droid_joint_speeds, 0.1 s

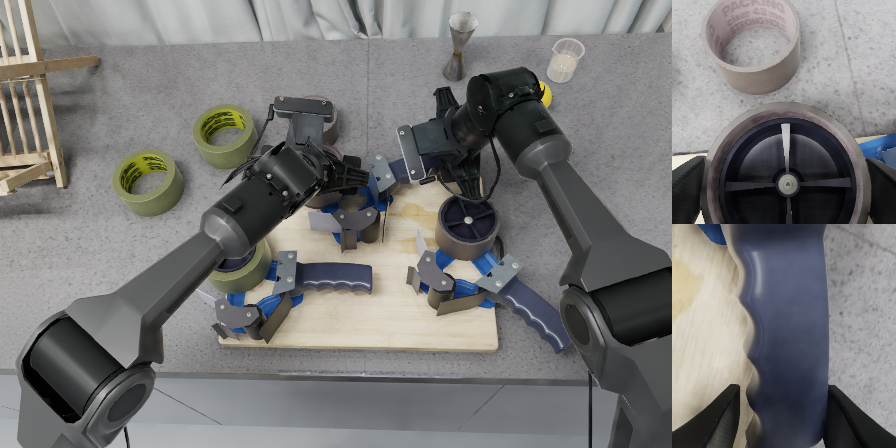R joints 18 117 -109 6 67 -88, 457 -116 59, 28 19 -94, 92 23 32, 41. L joints -37 107 -91 25 50 -39, 431 67 87, 61 -3 -79, -13 -99 -6, 82. Camera -3 -19 722, 47 7 -88, 3 -100 -7

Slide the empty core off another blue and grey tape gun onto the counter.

[0.00, 0.00, 0.00, 0.00, 0.00, 0.00, 0.75, 0.00, -0.01, -0.39, -0.13, 0.37, 0.21, 0.29]
